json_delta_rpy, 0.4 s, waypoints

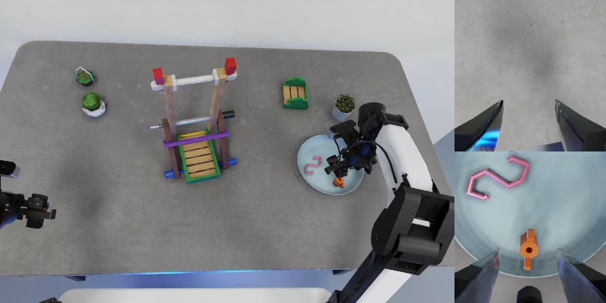R 375 -381 74, 5 -2 -100, 40 -92 4, 50. L 219 340 197, 41 -7 -91, -14 -99 1, 47. Camera 3 -1 842, 48 -7 -88, -1 -100 8

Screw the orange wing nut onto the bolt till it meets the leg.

{"right": {"position": {"x": -11.8, "y": 2.4, "z": -6.2}, "rotation": {"roll": 0.6, "pitch": 3.2, "yaw": -0.3}, "grip": 0.59}, "left": {"position": {"x": 0.0, "y": 0.0, "z": -0.1}, "rotation": {"roll": 0.0, "pitch": 0.0, "yaw": -0.1}, "grip": 0.57}}
